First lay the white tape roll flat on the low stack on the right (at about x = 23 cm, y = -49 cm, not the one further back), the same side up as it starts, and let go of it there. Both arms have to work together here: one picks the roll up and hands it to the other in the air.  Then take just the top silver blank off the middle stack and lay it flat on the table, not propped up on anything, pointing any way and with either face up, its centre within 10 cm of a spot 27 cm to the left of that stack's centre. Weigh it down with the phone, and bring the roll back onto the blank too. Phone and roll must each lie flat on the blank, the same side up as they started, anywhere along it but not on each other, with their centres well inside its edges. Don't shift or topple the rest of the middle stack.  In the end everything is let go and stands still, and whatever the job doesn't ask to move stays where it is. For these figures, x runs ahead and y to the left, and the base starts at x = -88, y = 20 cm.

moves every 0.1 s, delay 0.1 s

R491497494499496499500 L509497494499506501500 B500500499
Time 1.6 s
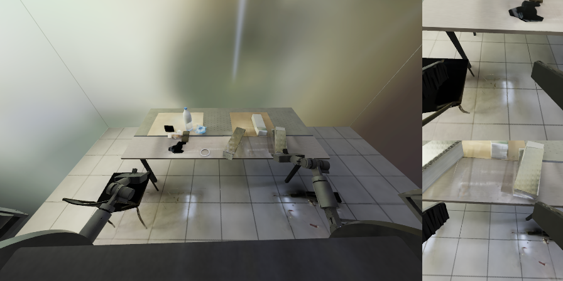C545 R625708418501566575600497501096e631670281 L365724392500567574600498501096e361673254 E500545

R483494488499493499500 L518493488498511502500
R472489480498488498495 L529488479498519503493
R462486472497483497495 L540485472497526504493
R456483469497481497494 L544484467496529506492
R452482466497479497495 L547481466496530506493
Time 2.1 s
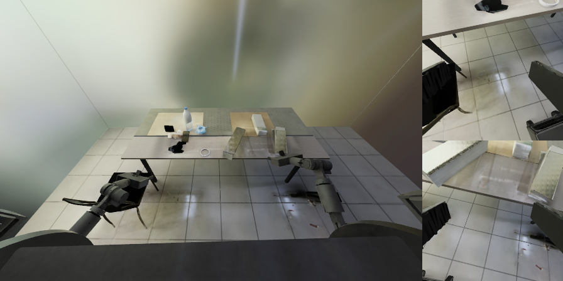C545 R611702407487570570597494524091e635671277 L381718382521572567594503467088e346669254 E500545

R452481465497478497494 L547481466496531505492
R452481465496479497495 L547481466496531505493
R451481466497479497494 L547480467496531506492
R451481466497479497494 L548479468496531505494
R452481466497479497493 L548479469497530505492
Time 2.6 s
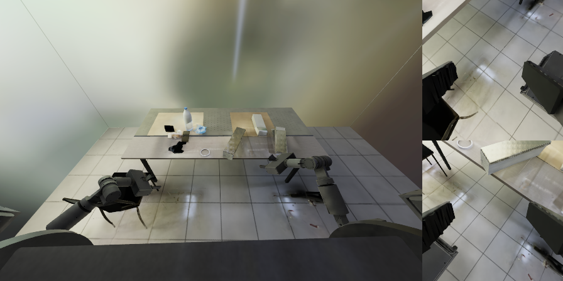C545 R581691384463577552576492565081e638670280 L412707360548581533552504415073e330661270 E500545

R451480467497479497495 L548479468497531505493
R451480466497479497494 L544480472497528504493
R450479466497478497495 L539482477497524503495
R450479466497478497494 L529487483498517502500
R450480466497479497495 L519491491500511501500
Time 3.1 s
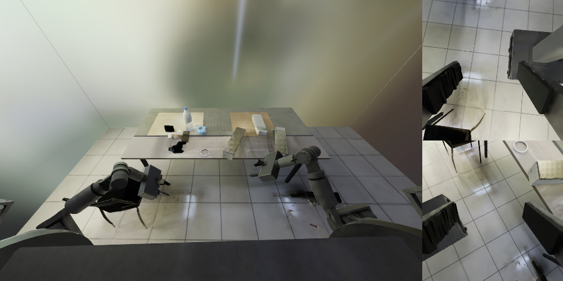C545 R557682366452582530545494589072e630668291 L432699345550586504508500400063e336659290 E500545

R450480466497479497494 L509496495500505500500e512503505
R450479466497479498494 L502498500e508504498
R456482470497481498494
R462484474498484498500
R473488482499489499500
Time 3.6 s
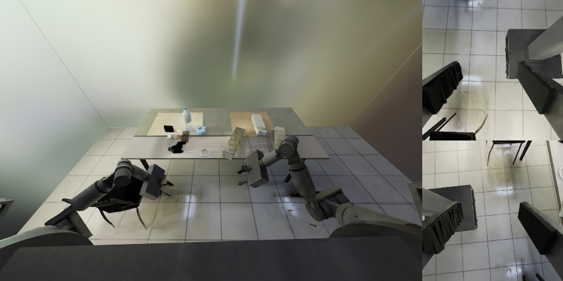C545 R530672345450587503505499600062e612663304 L436697343550586501502500400062e341659293 E500545

R482493489499492500500
R491497495499496500500
R498498499
hold
hold
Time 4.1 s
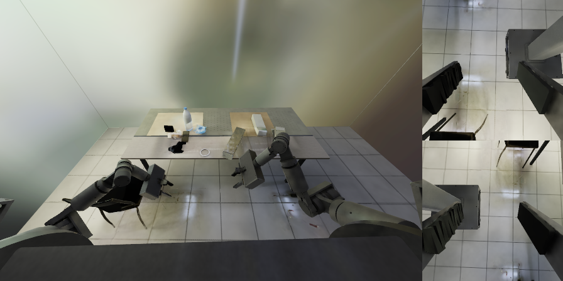C545 R526670342450587499498500600062e606662307 L436697343550586501502500400062e341660293 E500545

hold
R500507500e500507500 L500507500e501507501
R500514500e500514500 L500514500e501514501
R500517500e500518500 L500518500e501517501
R500517500e500517500 L500518500e501517501
R500518500e500518499 L500517500e501517501
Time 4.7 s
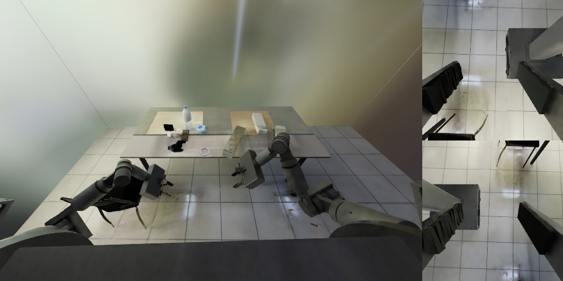C544 R527668343450587499498500600062e607659308 L437696343550586501502500400062e342657292 E500545

R500518500e500518499 L500517500e501517501
R499517500e500517500 L500518500e501517501
R499517500e500517500 L500518500e501517501
R500518500e500518500 L500517500e501517502
R500518500e501518500 L500517500e501517502
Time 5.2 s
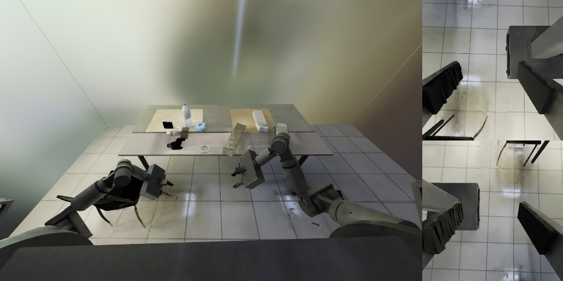C545 R529669342450587498497500600062e610661308 L439697341550586502503500400062e345659290 E500545

R500517500e500517500 L500518500e501517501
R500517500e500517499 L500518500e501517501
R500518500e500518499 L500518500e501517501
R500518500e501518500 L500517500e501517501
R500517500e501517500 L500517500e501517501
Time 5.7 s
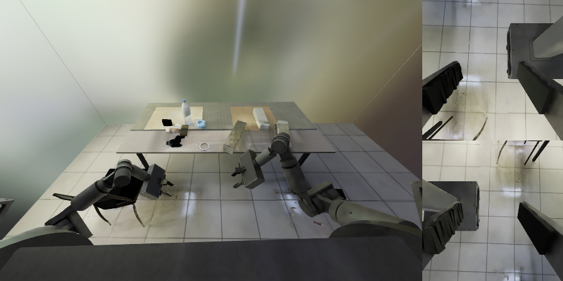C544 R526668346450587499499500600062e606659310 L437696347550586501501500400062e341658297 E500545

R500517500e500517500 L500517500e501517501
R500518500e500518500 L500518500e501517501
R500518500e500518499 L500518500e501517501
R500517500e500517500 L500517500e501517501
R500517500e500517500 L500517500e501517501
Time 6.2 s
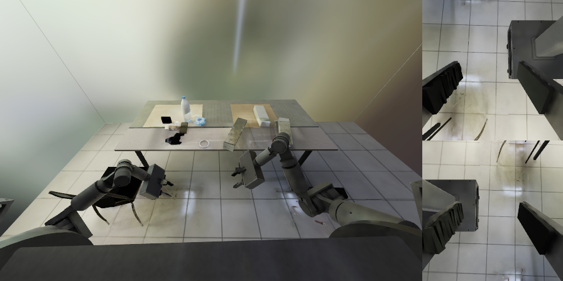C545 R527671343450587499499500600062e607663308 L437699344550586501502500400062e342661293 E500545

R500518500e500518500 L500518500e501517501
R500518500e500518500 L500518500e501517501
R500511500e500511500 L500511500e501511501
R500505500e500505500 L500505500e501505501
R500503500e500503500 L500503500e501503501
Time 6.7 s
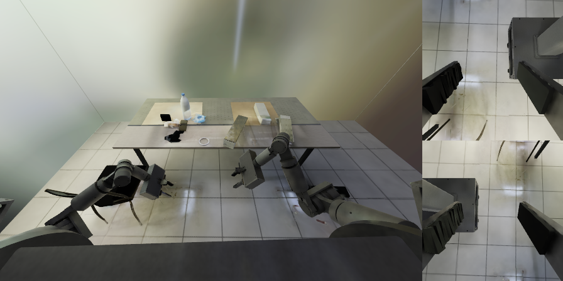C545 R528668342450587498498500600062e609659307 L439695342550586501503500400062e344657291 E500545

R500503500e500504500 L500503500e501504502
R500503500e500504501 L500503500e501504502
R500503500e499505502 L500503500e500505503
R500503500e499506502 L500502500e500505504
R500503500e500504500 L500503501e501504502
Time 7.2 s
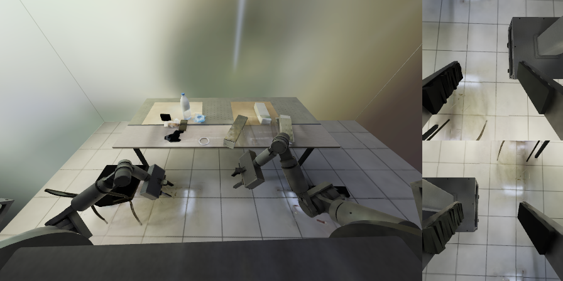C545 R529668342450587498498500600062e609659307 L439696342550586501502500400062e344657290 E500545

R500502500e500503500 L500503500e501503501
R500503500e500504501 L500503500e501503501
R500503500e500504501 L500503500e501504502
R500503500e499505502 L500503500e500505503
R500503500e499505502 L500502499e500505503
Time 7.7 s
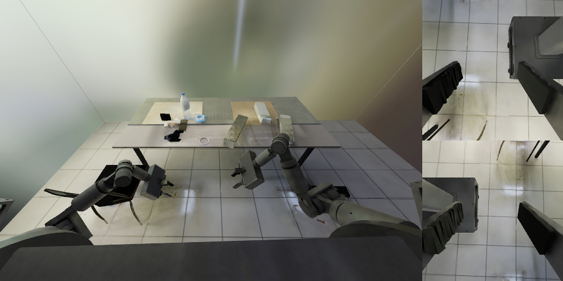C545 R529669341450587498498501600062e609660307 L439696342550586501502500400062e344658290 E500545

R500503500e500504500 L500503500e501504501
R500502500e500503500 L500503500e501503501
R500502500e500503500 L500503500e501503502
Re500503501 Le500503502
Re500503501 Le500502503
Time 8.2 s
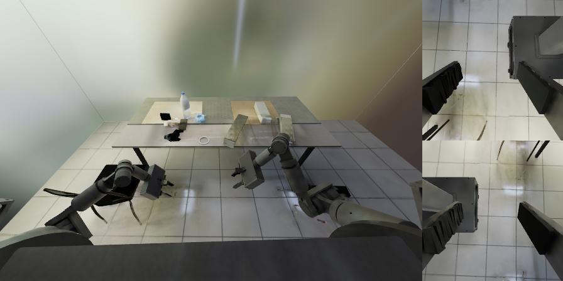C545 R527664342450587499498500600062e608655308 L437692343550586501502500400062e343653292 E500545

Re499503501 Le501502503
Re499503502 Le501503503
Re500502502 Le501502503
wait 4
B505499500
B509497500
B514496500
B518495500
B521494500
B521493500
B522493500
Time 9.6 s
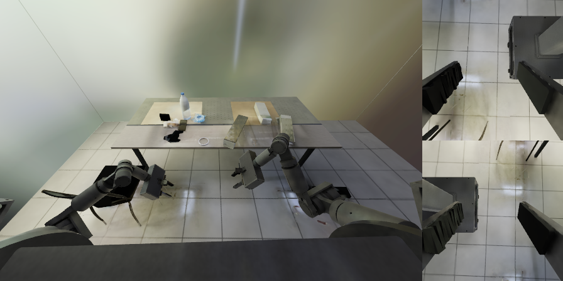C544 R527666345450587499499500600062e607657309 L437694347550586501501500400062e342655296 E500545

B522493500
B522493500
B522493500
B522492500
B521492500
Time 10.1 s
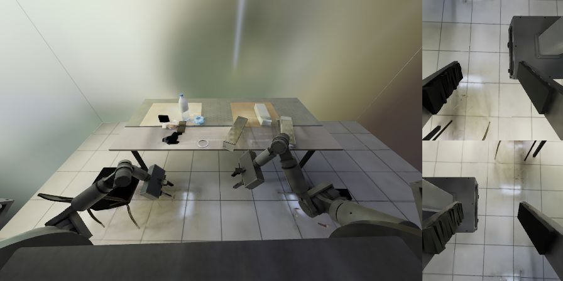C544 R530667341450587499498500600062e611658306 L440695342550586501502500400062e346656291 E500545

B521492500
B521493500
B521493500
B522493500
B522493500
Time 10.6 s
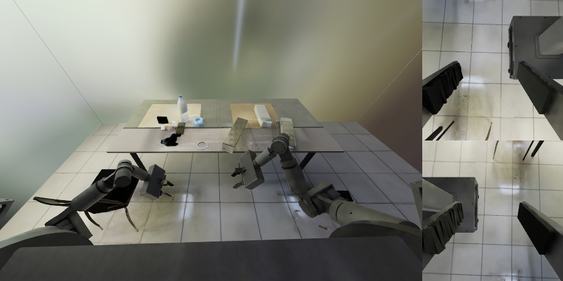C545 R533669344450587499498500600062e613660309 L443697344550586501502500400062e348658293 E500545

B522493500
B522493500
B522493500
B522492500
B521492500
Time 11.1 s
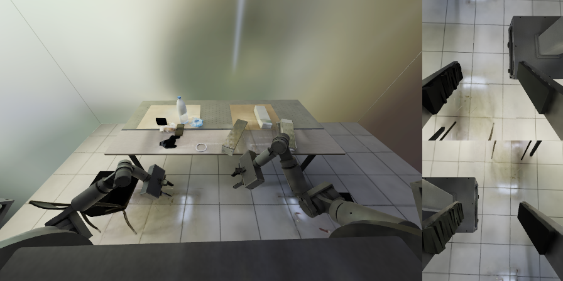C545 R531671342450587499498500600062e612663307 L441699343550586501502500400062e347661293 E500545

B521492500
B521493500
B522493500
B522493500
B522493500
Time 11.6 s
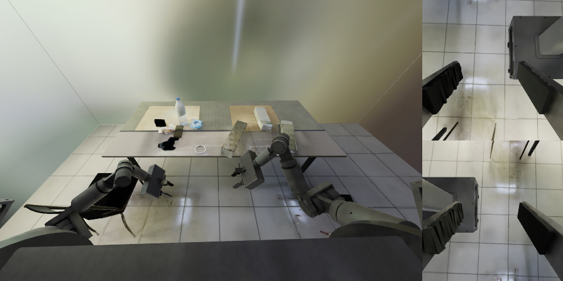C545 R527673341450587499498500600062e607664305 L437701342550586501502500400062e342662291 E500545

B522493500
B522493500
B521493500
B521492500
B521492500
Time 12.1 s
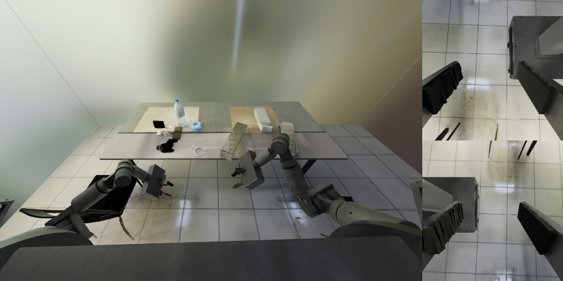C544 R526669345450587498498500600062e607660310 L436697345550586501502500400062e342658294 E500545

B522492500
B522493500
B522493500
B522493500
B522493500
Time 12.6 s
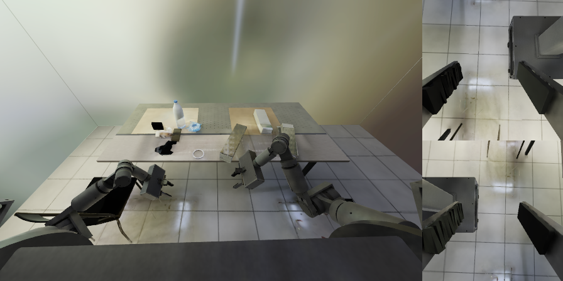C544 R528665343450587499499500600062e608656307 L438693344550586501501500400062e343654293 E500545

B521493500
B521493500
B521493500
B521492500
B522492500
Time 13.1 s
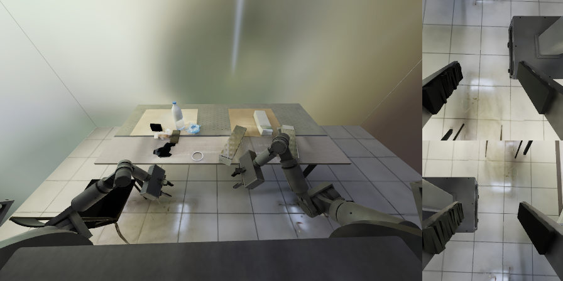C544 R531668344450587499498500600062e611659309 L441696344550586501502500400062e346657293 E500545

B522492500
B522493500
B522493500
B522493500
B522493500
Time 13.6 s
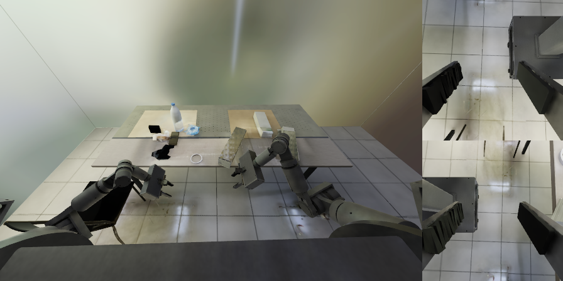C544 R526668344450587499498500600062e607659309 L437696345550586501502500400062e342657294 E500545

B522493500
B521493500
B521493500
B521492500
B521492500
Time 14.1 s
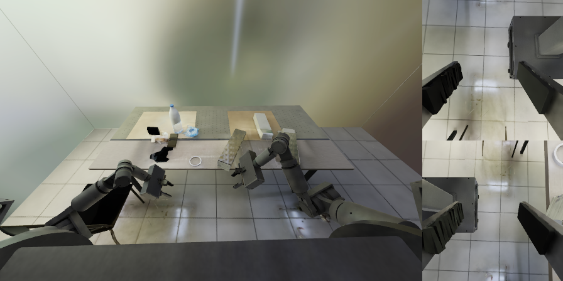C544 R532668347450587498497500600062e613659313 L442696347550586501503500400062e348657296 E500545

B522492500
B522493500
B522493500
B522493500
B522493500
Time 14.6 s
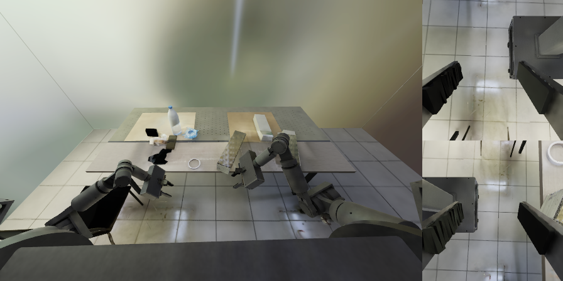C544 R528667343450587498497500600062e610658309 L439694343550586502503500400062e345656290 E500545

B522493500
B521493500
B521493500
B521492500
B521492500
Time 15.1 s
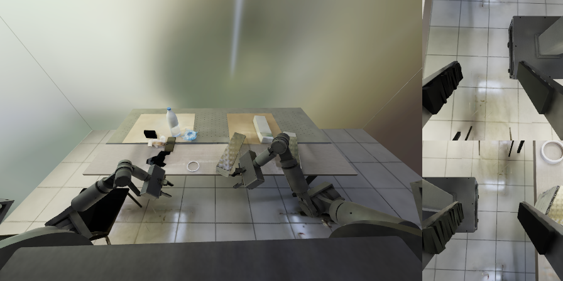C545 R528667343450587499499500600062e608658307 L438695344550586501501500400062e343656293 E500545

B522492500
B522493500
B522493500
B522493500
B522493500
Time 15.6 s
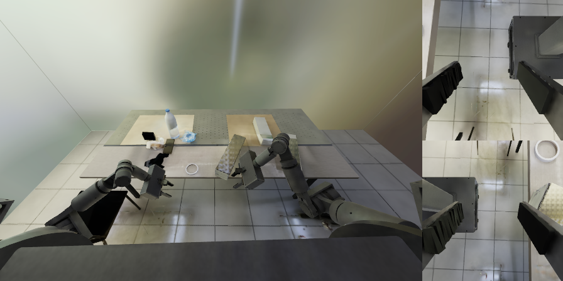C545 R527667339450587499500500600062e607658303 L437695341550586500501500400062e342656291 E500545

B522493500
B522493500
B521493500
B521492500
B521492500
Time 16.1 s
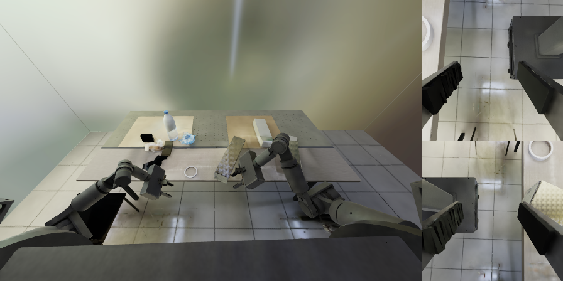C545 R528670343450587499498500600062e609661307 L439698343550586501502500400062e344659292 E500545

B521492500
B522493500
B522493500
B522493500
B522493500
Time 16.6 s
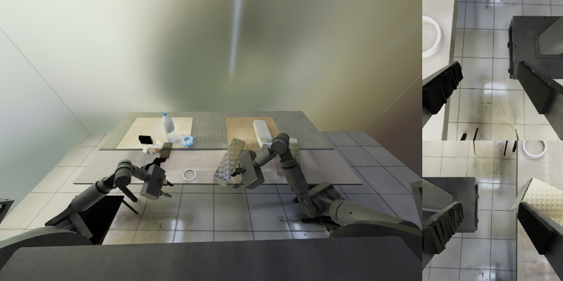C544 R526666345450587498496500600062e607657311 L436694344550586502504500400062e342655291 E500545

B522493500
B522493500
B521493500
B521492500
B521492500
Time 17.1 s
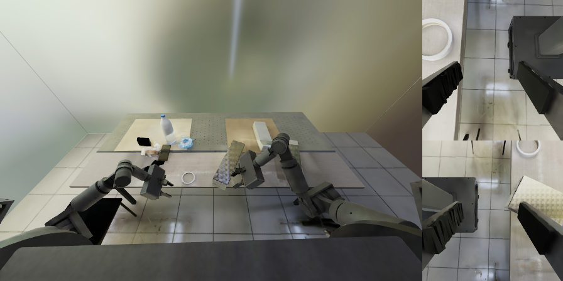C545 R529669341450587499498500600062e609661306 L439697342550586501502500400062e344659291 E500545

B521492500
B522493500
B522493500
B522493500
B522493500
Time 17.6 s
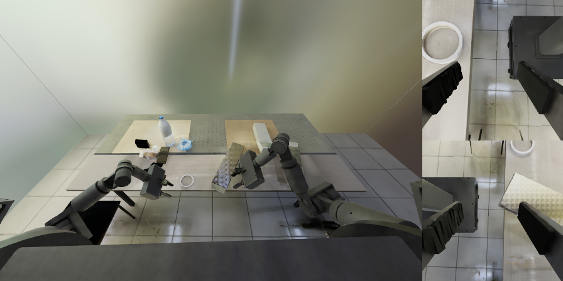C545 R527668342450587499499500600062e607659307 L437696344550586501501500400062e342657293 E500545

B522493500
B522493500
B521493500
B521492500
B521492500
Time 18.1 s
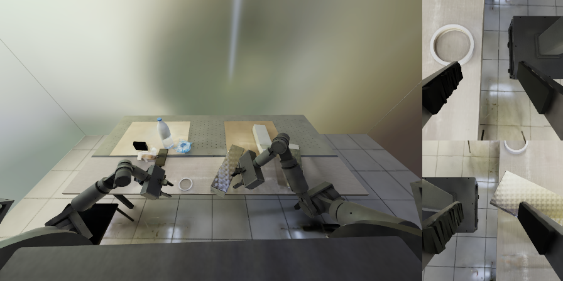C544 R534672343450587499498500600062e614663308 L444700343550586501502500400062e349661292 E500545

B521492500
B522493500
B522493500
B522493500
B522493500
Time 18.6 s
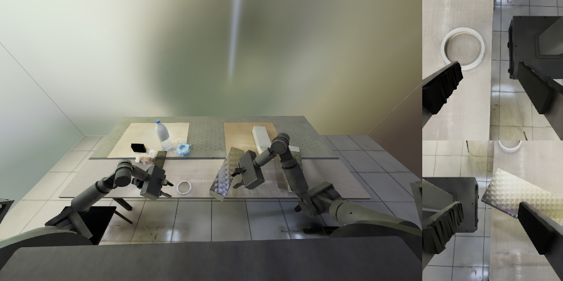C544 R529666343450587499498500600062e609657308 L439694344550586501502500400062e344655292 E500545

B522493500
B522493500
B522493500
B521492500
B521492500
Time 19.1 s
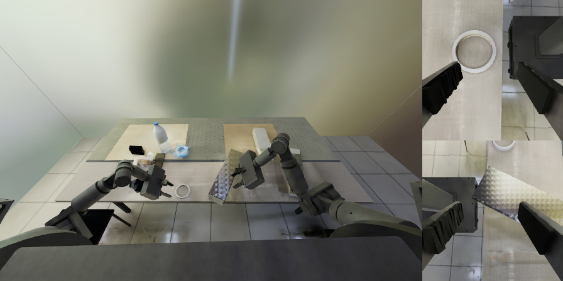C544 R531667340450587498498500600062e612658305 L442695340550586501502500400062e347656289 E500545

B521492500
B521493500
B522493500
B522493500
B522493500
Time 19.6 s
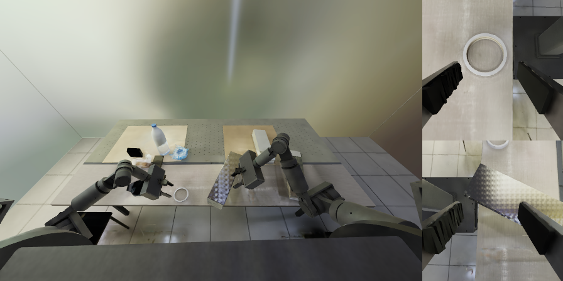C543 R528660347450587498498500600062e609652312 L438688347550586501502500400062e344650296 E500545

B522493500
B522493500
B522493500
B521492500
B521492500
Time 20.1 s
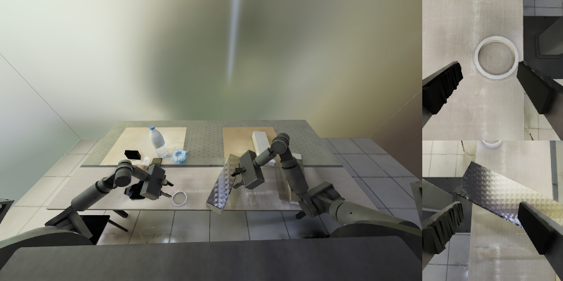C544 R529668342450587499498500600062e610660307 L439696343550586501502500400062e344658291 E500545

B521492500
B521493500
B522493500
B517494500
B512496500
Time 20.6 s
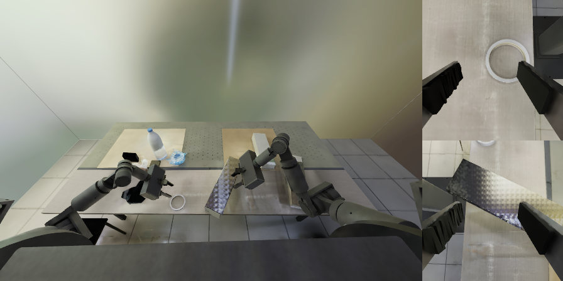C545 R528670342450587499499500600062e609661306 L439698344550586501501500400062e343659293 E500545

B508497500
B505498500
hold
hold
hold
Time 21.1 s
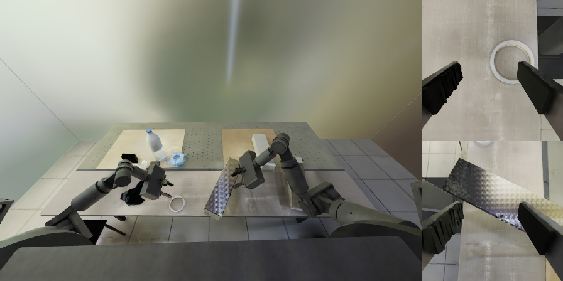C545 R529668340450587499498500600062e610659305 L439696341550586501502500400062e345658290 E500545

hold
L506510499500500501486
L513519498500500501486
L516527497499501500481
L517534497499501500484
L510529497500500500495
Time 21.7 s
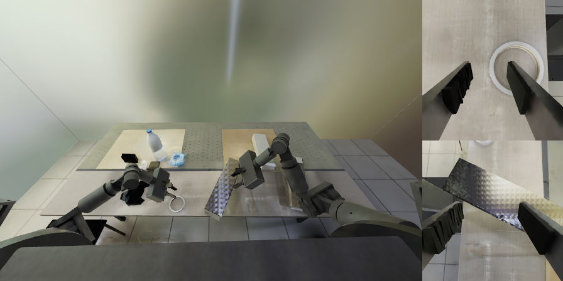C545 R529668340450587499498500600062e610659305 L446707341550587501502500400035e349659288 E500545

L502521498
L500511499
L500503499
hold
hold
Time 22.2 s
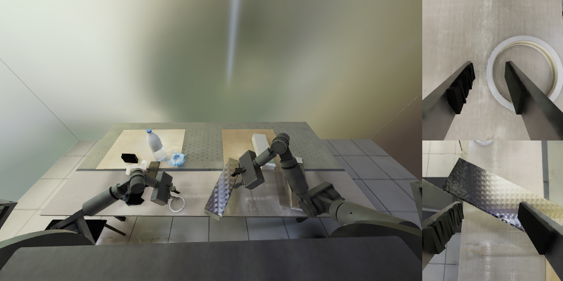C545 R529668340450587499498500600062e610659305 L447713340550587501502500400034e350661286 E500545

L500501500
L500502500
L500503500
L500503500
L500503500
L500503500
L500503500
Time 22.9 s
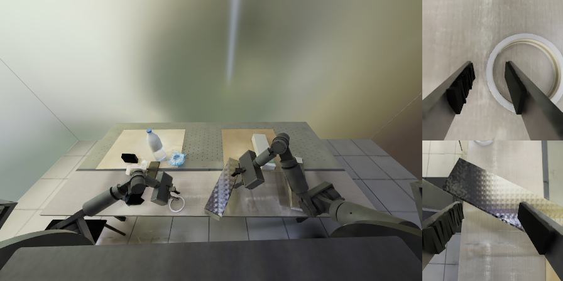C545 R529668340450587499498500600062e610659305 L447714340550587501502500400034e350661286 E500545

L500503500
L500503500
L500503500
L500503500
L500503500
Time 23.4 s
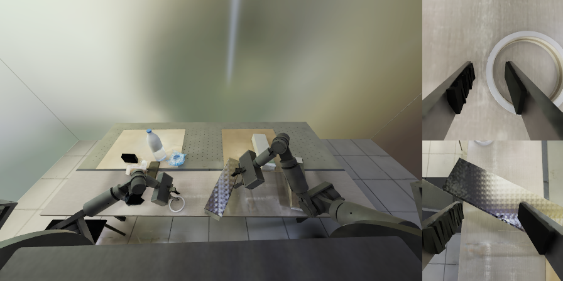C545 R529668340450587499498500600062e610659305 L447715340550587501502500400034e350661285 E500545

L500502500
L500502500
L501503500
L500503500
L500503500
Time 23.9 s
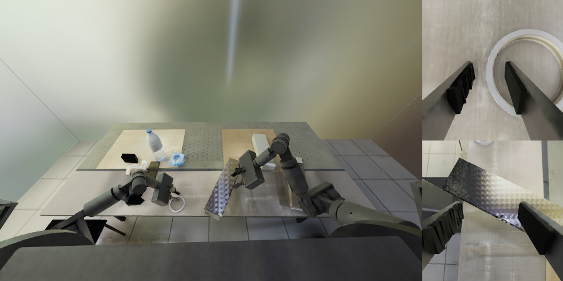C545 R529668340450587499498500600062e610659305 L447716340550587501502500400034e350661285 E500545

L500500500
L500500500
hold
L500500500
L499499500
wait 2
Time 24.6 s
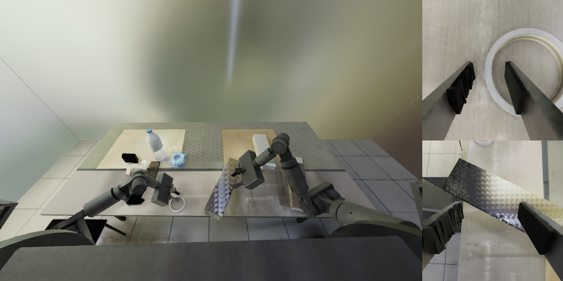C545 R529668340450587499498500600062e610659305 L447716340550587501501500400034e350661285 E500545

hold
L500500500
L500499500
L500499500500499500466
L500500500500499500466
L500500499500500500490
L500500500500500500490
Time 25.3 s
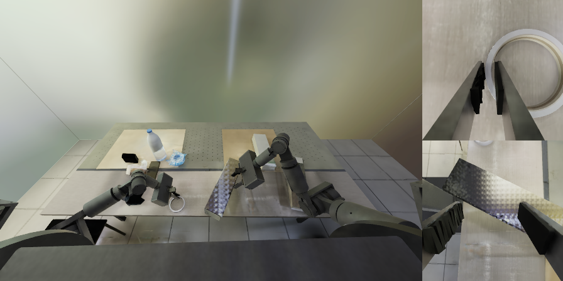C545 R529668340450587499498500600062e608659305 L447716340550587501502500400011e351661287 E500545

L500500500500500500490
R490501502 L502489502
R479501503 L505479503
R469500503501500500491 L512467509
R462500504501500500491 L517458514
R459499504500500500492 L527458522
R459499504500500500493 L536462528
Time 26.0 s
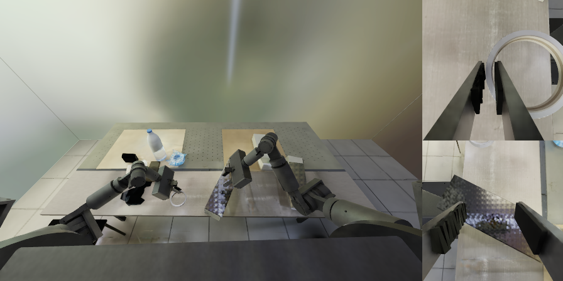C545 R514669342450587500499500600053e599656307 L452700345549587500502499400010e357658295 E500545

R459500504500499500492 L542467532
R459500504500499500494 L545471534
R460499504500500500493 L542474531
R461499503500500500494 L536477528
R470499502500500500495 L525484519
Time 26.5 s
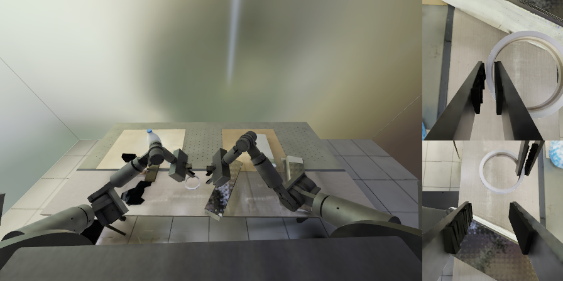C545 R490669345450587500498499600040e584649309 L475683363550587501502499400010e378649314 E500545

R480499502 L517489512
R490500501 L508495506
R498500499 L502499501
hold
hold
